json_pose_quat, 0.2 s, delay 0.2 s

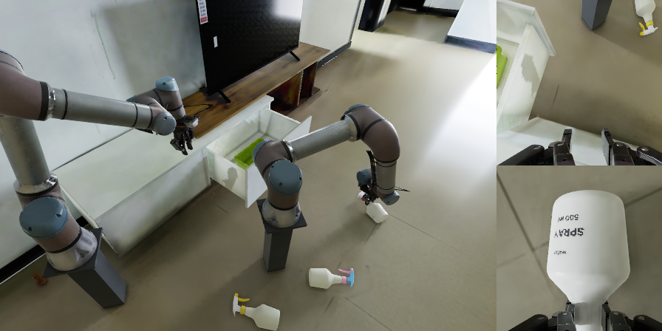R 212 -1033 47, 0 0 -100, -19 98 0, 29. L 333 -49 541, -8 -9 -99, -80 60 1, 36. Camera -603 -117 1314, 70 -16 -69, -22 -98 0
{"right": {"position": [0.212, -1.033, 0.047], "rotation": [0.000, -0.097, 0.995, 0.002], "gripper": 0.029}, "left": {"position": [0.333, -0.049, 0.541], "rotation": [0.054, 0.445, -0.893, 0.023], "gripper": 0.036}}

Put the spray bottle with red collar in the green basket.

{"right": {"position": [0.213, -1.034, 0.076], "gripper": 0.000}}
